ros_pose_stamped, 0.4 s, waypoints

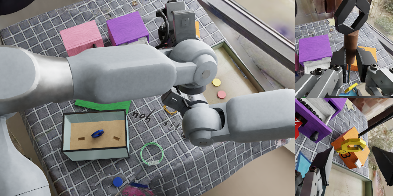R 580 -98 166, 90 1 -44, 34 -63 70, 58. L 633 -91 307, 83 -7 -55, -5 -100 5, 17. Camera 109 68 987, 40 -7 -92, -17 -99 0
right_pose: {position: {x: 0.5801, y: -0.0981, z: 0.1657}, orientation: {x: 0.764, y: 0.367, z: 0.480, w: 0.227}}
right_gripper: {position: 0.0578}
left_pose: {position: {x: 0.6329, y: -0.0905, z: 0.3068}, orientation: {x: 0.880, y: -0.009, z: 0.474, w: 0.034}}
left_gripper: {position: 0.0165}

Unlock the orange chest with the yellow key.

right_pose: {position: {x: 0.6072, y: -0.1033, z: 0.1499}, orientation: {x: 0.761, y: 0.368, z: 0.480, w: 0.233}}
right_gripper: {position: 0.0581}
left_pose: {position: {x: 0.6325, y: -0.0908, z: 0.3071}, orientation: {x: 0.879, y: -0.009, z: 0.475, w: 0.034}}
left_gripper: {position: 0.0000}
